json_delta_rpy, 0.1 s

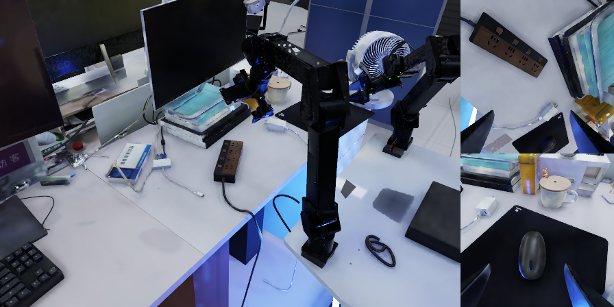R 241 -359 104, 82 32 -47, 36 -93 -1, 87. L 360 119 203, 36 -14 -92, 83 -40 39, 87. Camera -193 900 742, 50 -63 -59, -78 -63 1

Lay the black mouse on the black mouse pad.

{"done": true}
